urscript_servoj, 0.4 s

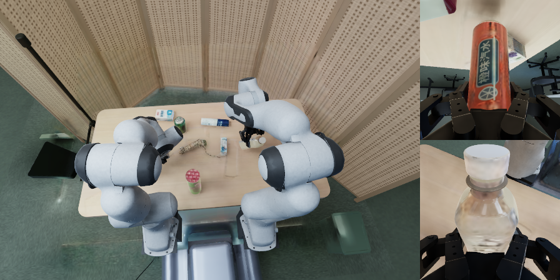R joints 3 -8 4 -138 -6 99 118, 333 -238 220, -49 -17 -85, -42 90 7, 54. L joints 8 -5 -16 -161 50 111 -20, 254 383 139, -31 78 -55, -94 -35 3, 54. Camera -185 6 1218, 48 -2 -88, -4 -100 0
servoj([0.0449, -0.1355, 0.0751, -2.4024, -0.1020, 1.7286, 2.0591]) # right
rq_move(94) # right
servoj([0.1478, -0.0886, -0.2746, -2.8094, 0.8753, 1.9293, -0.3502]) # left
rq_move(93) # left

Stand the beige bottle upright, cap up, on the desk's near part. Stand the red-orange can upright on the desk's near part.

servoj([0.0202, 0.0673, 0.0719, -2.2846, 0.1805, 1.5007, 2.4663]) # right
rq_move(213) # right
servoj([0.1603, 0.0440, -0.2698, -2.7790, 0.9720, 1.9549, -0.4785]) # left
rq_move(213) # left
